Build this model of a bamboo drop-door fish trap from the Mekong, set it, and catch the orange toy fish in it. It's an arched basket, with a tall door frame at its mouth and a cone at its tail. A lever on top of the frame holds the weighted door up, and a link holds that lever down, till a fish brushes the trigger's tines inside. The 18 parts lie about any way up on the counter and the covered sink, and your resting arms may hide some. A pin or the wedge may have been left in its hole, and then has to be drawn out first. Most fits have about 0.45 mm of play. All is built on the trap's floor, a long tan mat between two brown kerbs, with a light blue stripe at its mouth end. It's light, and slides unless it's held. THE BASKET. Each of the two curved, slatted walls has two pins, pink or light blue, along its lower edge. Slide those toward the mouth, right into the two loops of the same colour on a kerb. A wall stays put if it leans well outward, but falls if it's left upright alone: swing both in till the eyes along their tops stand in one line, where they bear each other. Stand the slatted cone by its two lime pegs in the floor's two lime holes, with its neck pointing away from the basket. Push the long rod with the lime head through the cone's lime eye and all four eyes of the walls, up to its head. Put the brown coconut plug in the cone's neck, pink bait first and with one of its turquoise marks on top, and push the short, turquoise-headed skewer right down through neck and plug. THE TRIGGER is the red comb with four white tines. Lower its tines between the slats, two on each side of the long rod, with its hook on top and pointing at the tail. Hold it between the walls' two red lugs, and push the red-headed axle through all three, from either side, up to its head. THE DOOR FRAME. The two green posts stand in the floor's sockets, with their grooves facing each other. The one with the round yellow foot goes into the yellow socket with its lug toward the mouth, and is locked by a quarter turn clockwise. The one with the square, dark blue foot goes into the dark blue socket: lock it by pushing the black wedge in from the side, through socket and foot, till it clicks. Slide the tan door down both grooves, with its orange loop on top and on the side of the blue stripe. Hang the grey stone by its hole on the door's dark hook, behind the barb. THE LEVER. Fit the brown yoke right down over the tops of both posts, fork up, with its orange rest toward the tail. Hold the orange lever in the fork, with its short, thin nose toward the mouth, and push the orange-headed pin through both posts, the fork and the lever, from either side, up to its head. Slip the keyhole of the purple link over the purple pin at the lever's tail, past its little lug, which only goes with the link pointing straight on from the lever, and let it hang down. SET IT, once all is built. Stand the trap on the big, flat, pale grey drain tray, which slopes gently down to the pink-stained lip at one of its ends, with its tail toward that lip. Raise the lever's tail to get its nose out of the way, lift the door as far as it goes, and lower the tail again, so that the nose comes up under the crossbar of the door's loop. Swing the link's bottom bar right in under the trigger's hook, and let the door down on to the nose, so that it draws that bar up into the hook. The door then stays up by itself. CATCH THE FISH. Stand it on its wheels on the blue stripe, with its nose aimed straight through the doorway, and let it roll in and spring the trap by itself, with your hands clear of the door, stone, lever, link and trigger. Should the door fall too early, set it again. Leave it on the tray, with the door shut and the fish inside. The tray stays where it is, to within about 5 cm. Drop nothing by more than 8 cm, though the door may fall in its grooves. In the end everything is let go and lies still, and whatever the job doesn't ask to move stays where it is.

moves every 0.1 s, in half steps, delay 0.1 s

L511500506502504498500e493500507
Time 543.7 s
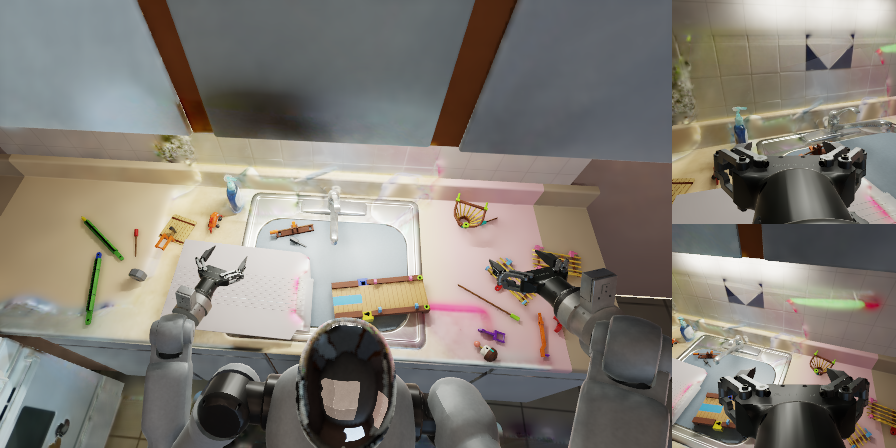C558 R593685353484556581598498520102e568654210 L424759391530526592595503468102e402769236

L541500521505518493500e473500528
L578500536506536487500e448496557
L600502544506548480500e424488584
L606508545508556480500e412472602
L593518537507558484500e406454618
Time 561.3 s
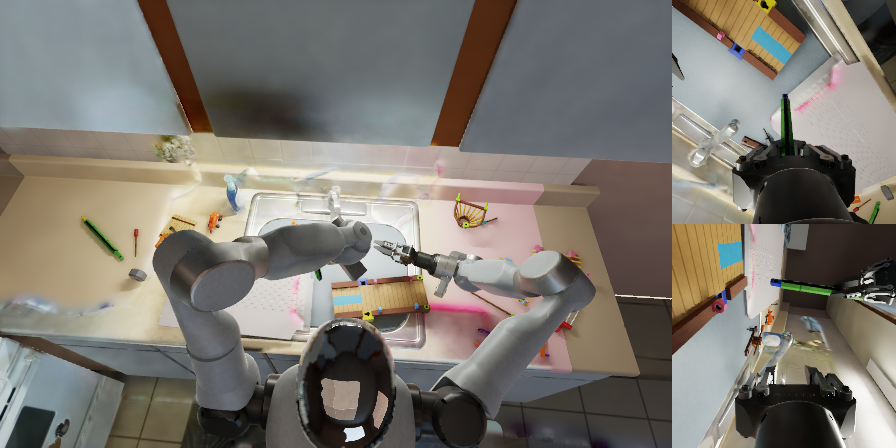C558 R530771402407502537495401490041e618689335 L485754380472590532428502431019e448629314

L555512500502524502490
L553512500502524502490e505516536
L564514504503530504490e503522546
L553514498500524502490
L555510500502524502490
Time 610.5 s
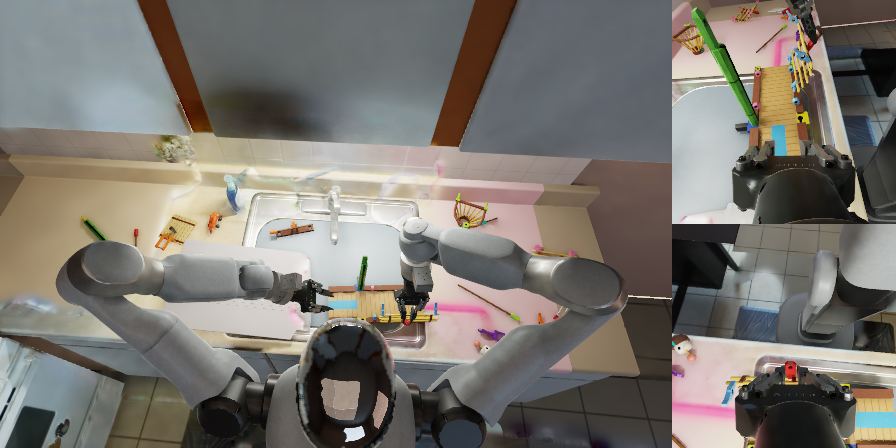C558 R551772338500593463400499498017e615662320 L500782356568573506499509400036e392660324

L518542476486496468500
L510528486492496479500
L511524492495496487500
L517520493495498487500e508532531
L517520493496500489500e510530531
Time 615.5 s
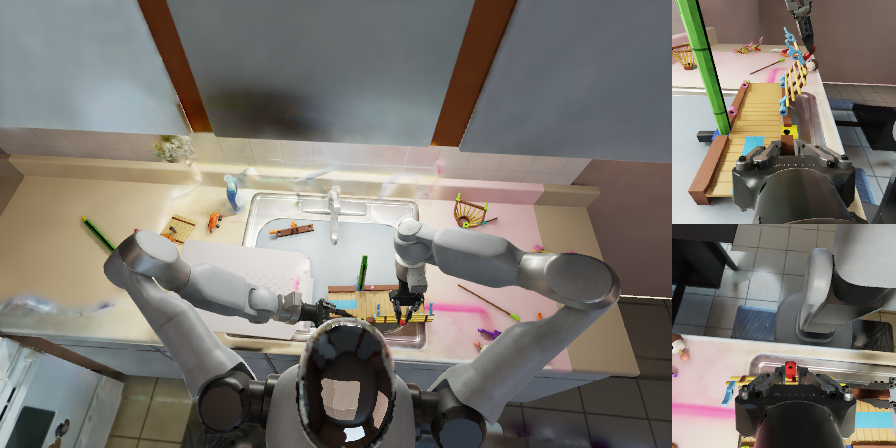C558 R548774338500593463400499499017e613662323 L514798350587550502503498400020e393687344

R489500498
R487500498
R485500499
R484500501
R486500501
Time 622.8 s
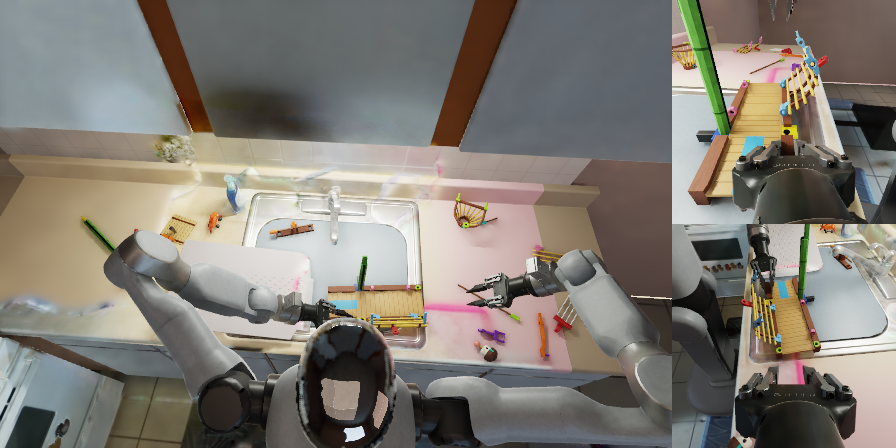C558 R594765356437577510520503598035e632665272 L514798350586550502503498400020e393687344

R552504506495540495500
R544498504495540495500
R536488505495538495500
R533484504493538495500
R531480504493538495500
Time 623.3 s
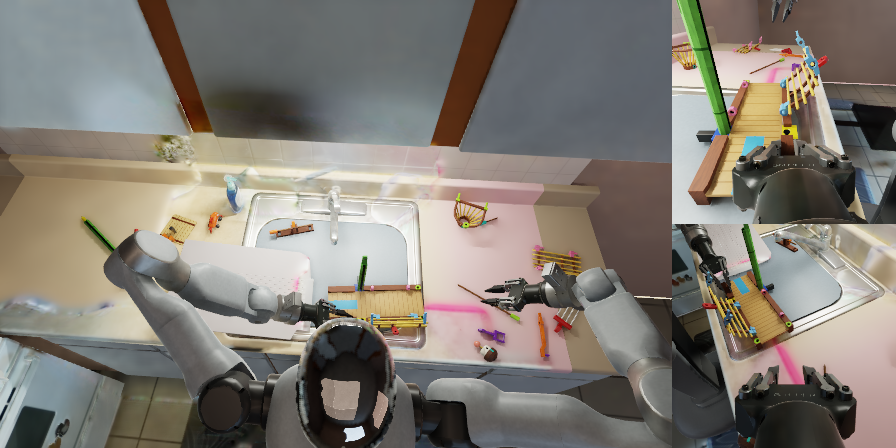C558 R606765359446579528553506584035e627659265 L514798350586550502503498400020e393687344

R531480504493538495500
R531480504493538495500
R531480504495538493500
R531482504495538493500
R531482504493538495500
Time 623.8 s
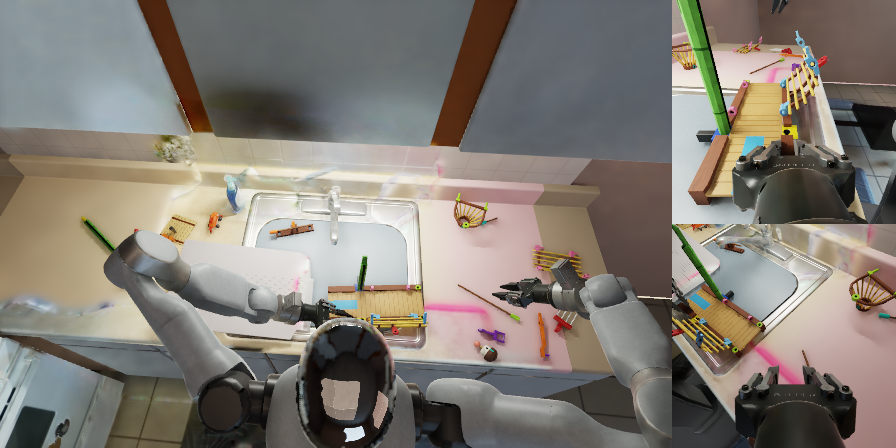C558 R614760361462583540580508560035e620650260 L514798350586550502503498400020e393687344

R542494508495536495500
R555506512497534494500
R561520513499526496500
R566528514500522498500
R561530513500518500500
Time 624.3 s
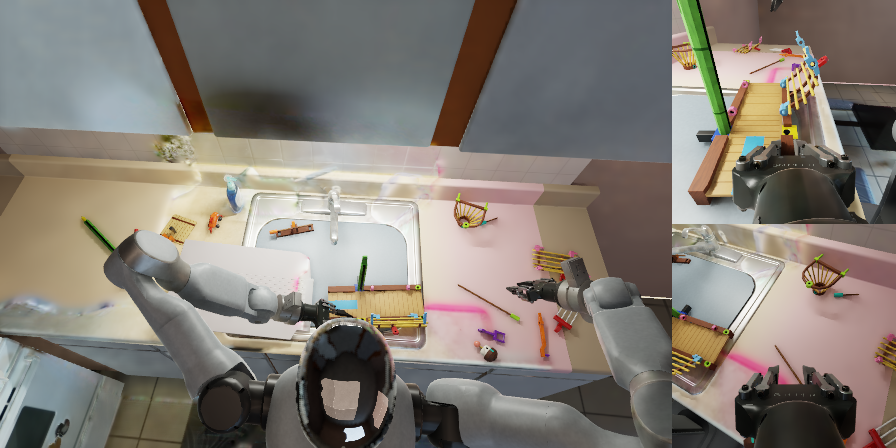C558 R627760365477585547594506535035e617648259 L514798350586550502503498400020e393687344

R563532512500516498500
R566536516502516498500
R566538516502516498500
R547528509502512500500
R549526511502512500500
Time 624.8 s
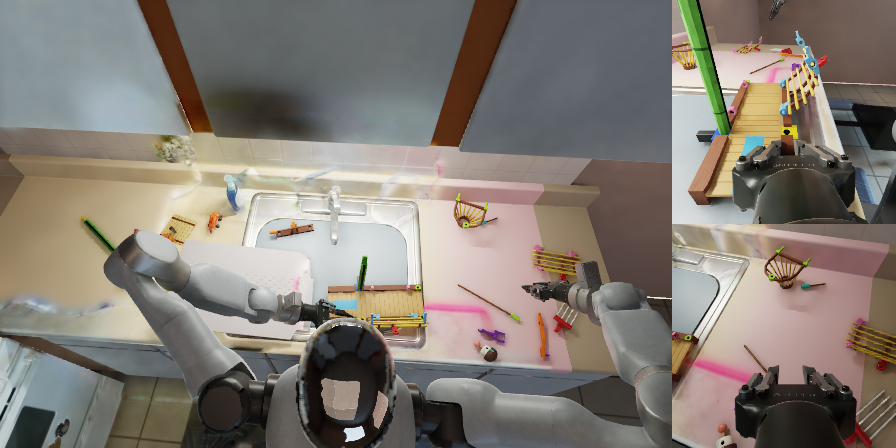C558 R642768369485585551598504522035e623653263 L514798350586550502503498400020e393687344

R560532515502514498500
R568538516502516498500
R545526512502512500500
R547526511502512500500
R558532514502514498500
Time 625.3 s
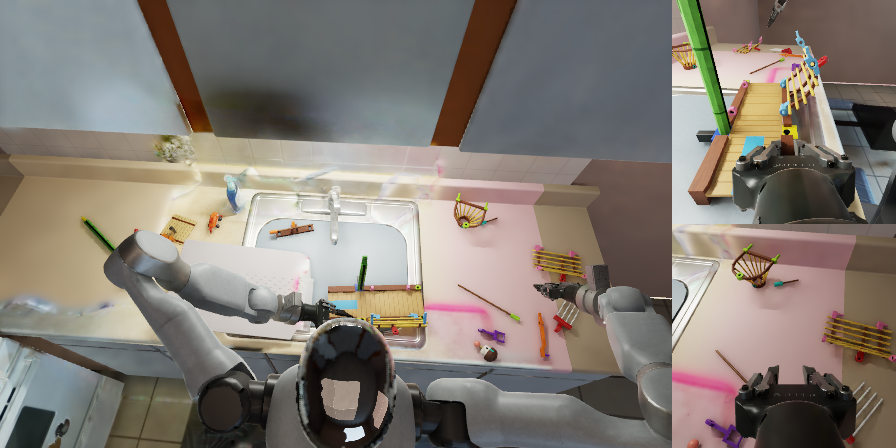C558 R655774372492584554599503511035e628659266 L514798350586550502503498400020e393687344

R568538516502516498500
R547526511500510498500
R549526511500510498500
R558530515502514498500
R566538514502518500500
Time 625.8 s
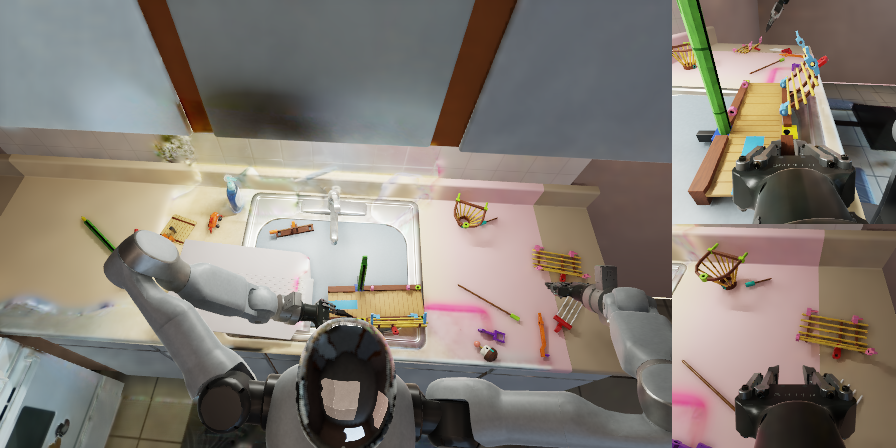C558 R668781376499583556600501500035e633667269 L514798350586550502503498400020e393687344

R547526509502512500500
R549526511502510498500
R551528513502512498500
R551530509502512500500
R540522509502510500500
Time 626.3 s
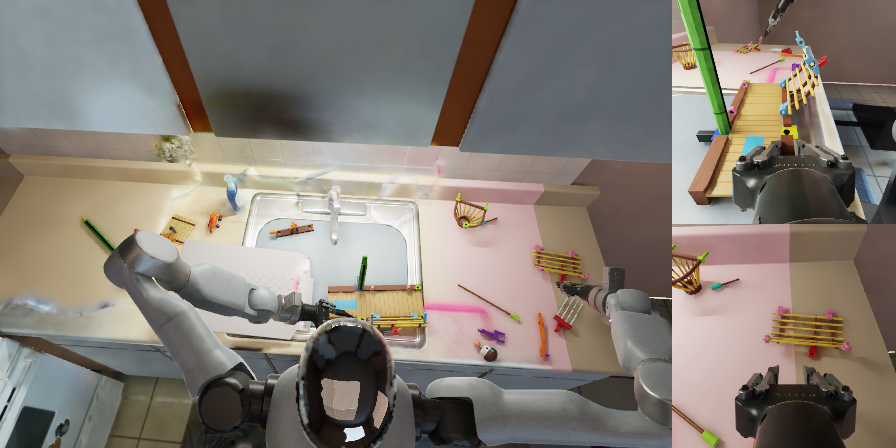C558 R681787380506582557599500489035e638676271 L514798350586550502503498400020e393687344

R527514505500506498500
R521512504500504498500
R523512504500506500500
R521516502
R518512501500504500500
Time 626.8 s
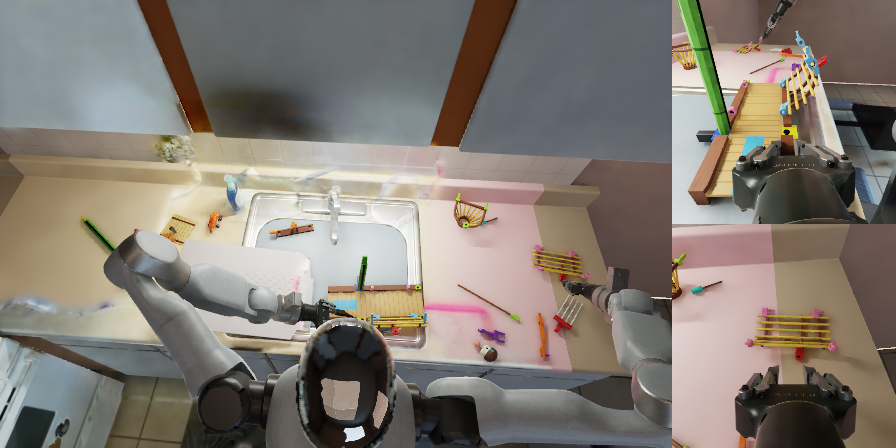C558 R687790381509581557599500484035e641681272 L514798350586550502503498400020e393687344

R516510501
R515510501500504498500
R513510502
R510510500500504500500
R510508498
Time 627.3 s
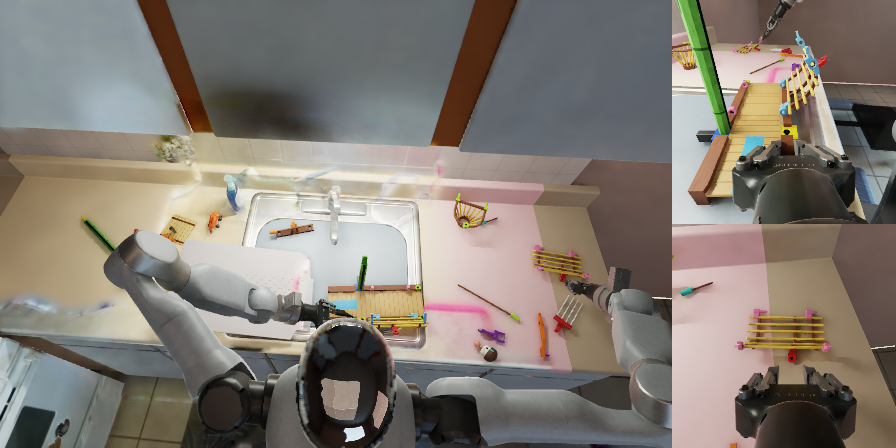C558 R691792382512581557598500481035e642684273 L514798350586550502503498400020e393687344

R506506497
R504504497
R502504498
R502506498
R500504498
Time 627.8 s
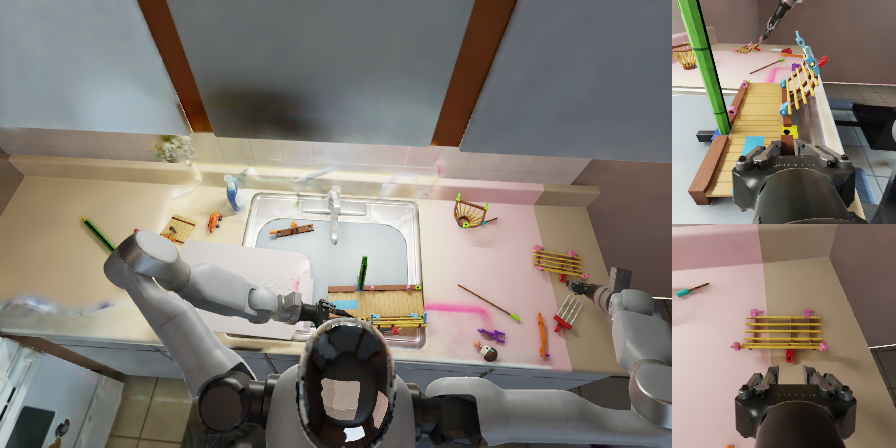C558 R692793382512581557598500480035e642686273 L514798350586550502503498400020e393687344

hold
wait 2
R502516512
R504534524
R505542528
R506536523
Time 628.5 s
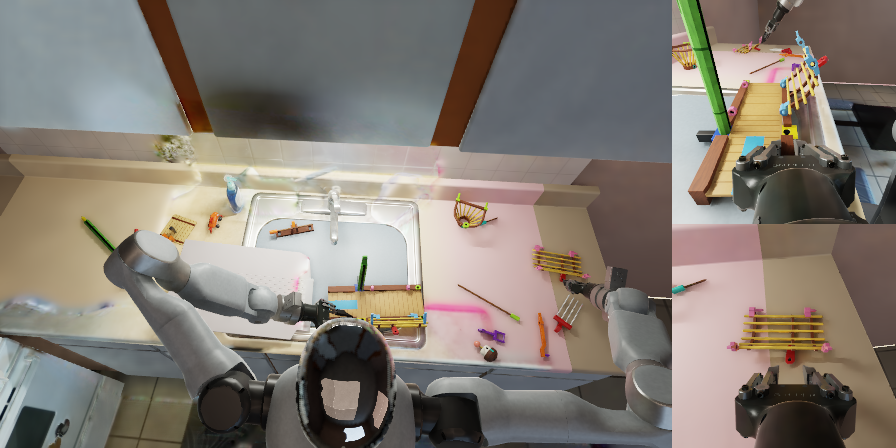C558 R692797385512581557598499480035e643691274 L514798350586550502503498400020e393687344

R506526521e505530517
R505518513e501506524
R504516509
R504512511
R504510511
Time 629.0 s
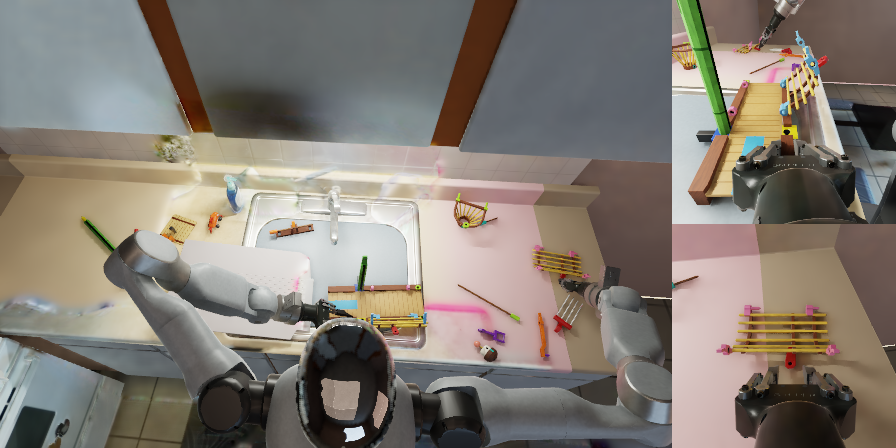C558 R693803389512581557598500480035e645698277 L514798350586550502503498400020e393687344

R504510509
R501506506
R501506506
R502506510e497490525
R501506508e497490525
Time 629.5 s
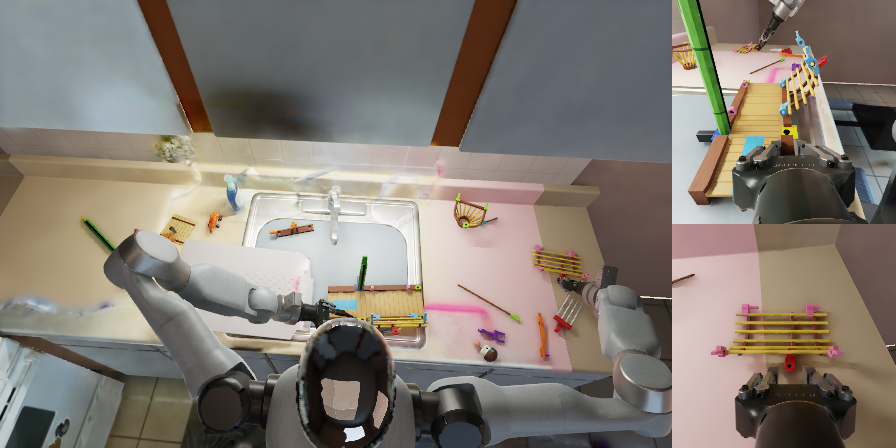C558 R693806391512581557598500479035e645698281 L514798350586550502503498400020e393687344

R501504504
hold
R500500502500500500466
R500500500500500500466
R500500500500500500477
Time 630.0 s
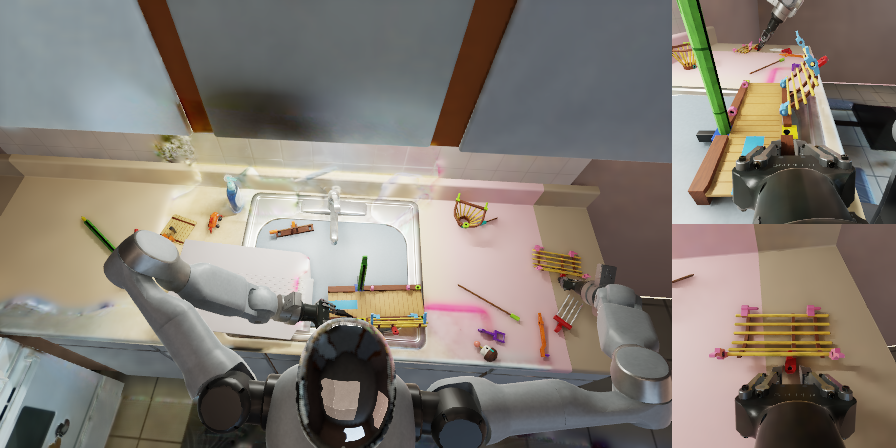C558 R693806391512581557598500480020e644696284 L514798350586550502503498400020e393687344

R500498500500500500484
R500498500500500500484
R500500502500500500484
hold
hold
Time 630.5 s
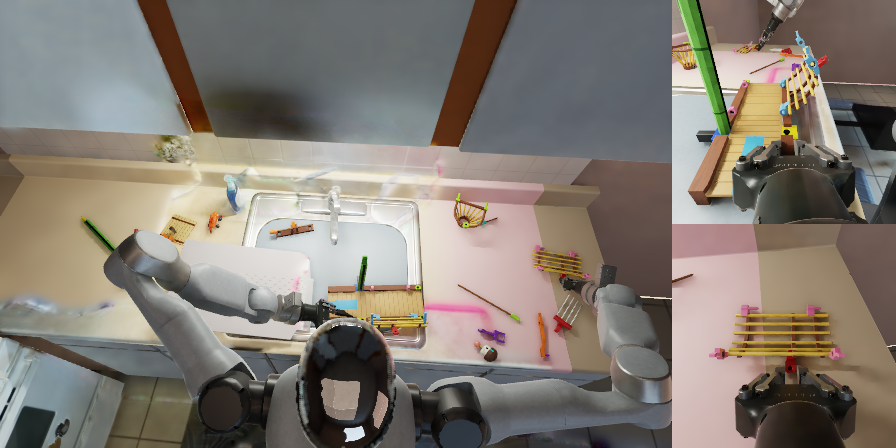C558 R694806391512581557598500480017e644696283 L514798350586550502503498400020e393687344

hold
hold
R500484500
R500468500
R493444503502498500490
R484432503500496498490
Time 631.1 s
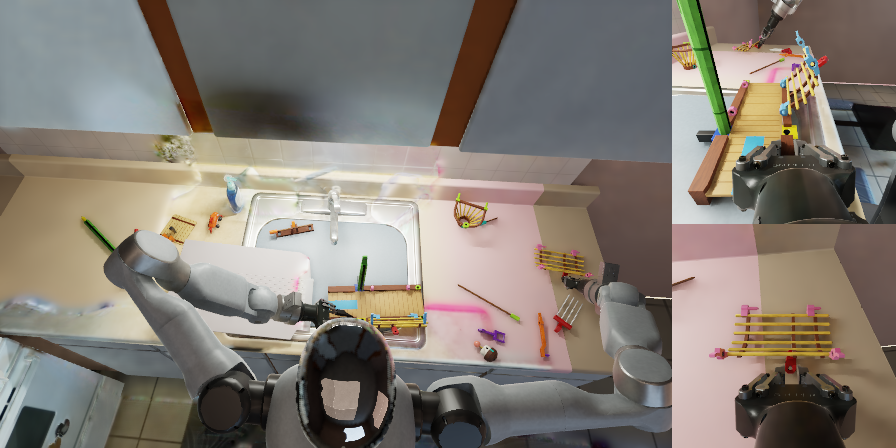C558 R694802391512582556598499480017e644694282 L514798350586550502503498400020e393687344

R463424507501488496490e488444482
R445422510500480490490e480422492
R434436506498478488490
R430454505498478488490
R429464503498476488490
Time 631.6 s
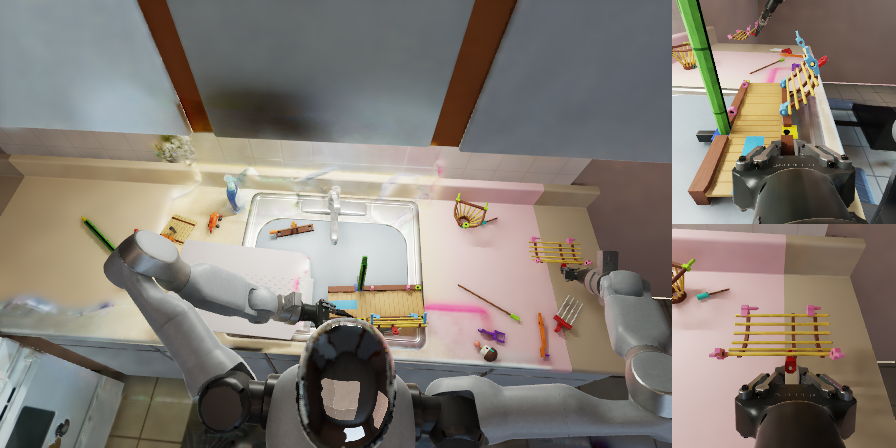C558 R683786392511582557599492493017e641682277 L514798350586550502503498400020e393687344

R430464505498476488490
R430464505496476489490
R428466506496476489490e474448503
R454478503499486494490
R453480501499484492490
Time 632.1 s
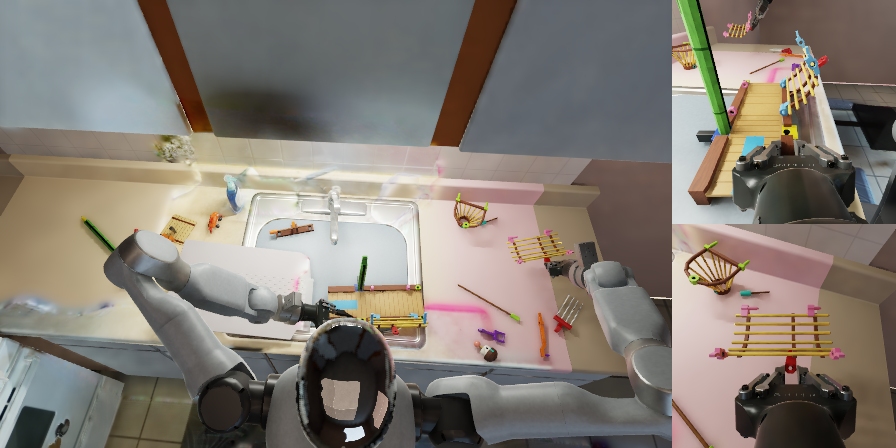C558 R667778393508582556598482513017e635670277 L514798350586550502503498400020e393687344

R443476503498478488490
R434466508500476488490
R432470509499474486490
R428472508499468482490
R451482507500478488490
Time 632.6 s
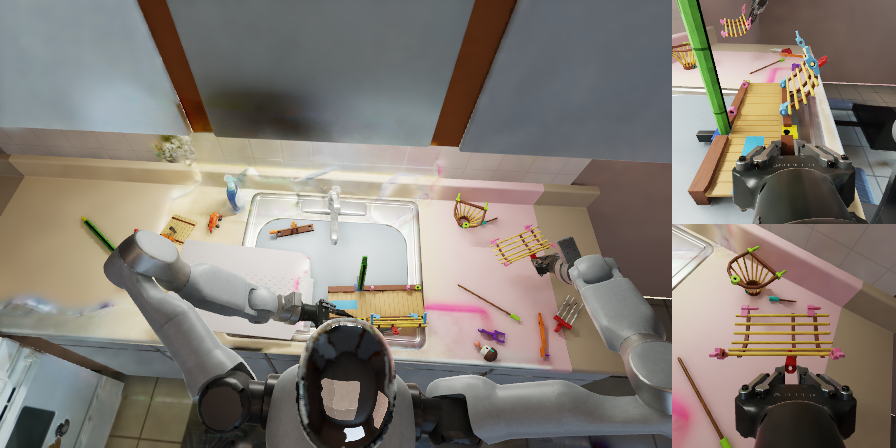C558 R653772393506583556591472532017e631662277 L514798350586550502503498400020e393687344

R457488508502480487490
R453490509501472482490
R441488509502466479490
R443488509502466479490
R442492507500466480490
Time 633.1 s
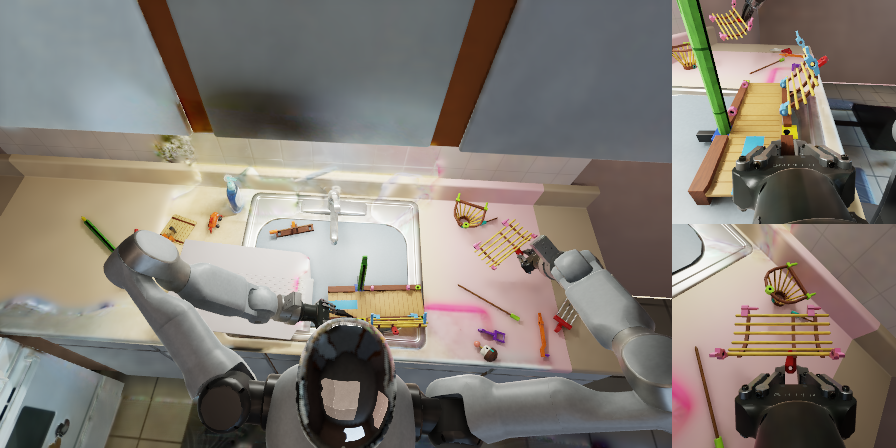C558 R641769395505581558575458552017e626656278 L514798350586550502503498400020e393687344

R443490511500466480490
R443492511500466480490
R443492509502466479490
R440490507502466479490
R436490504501466482490
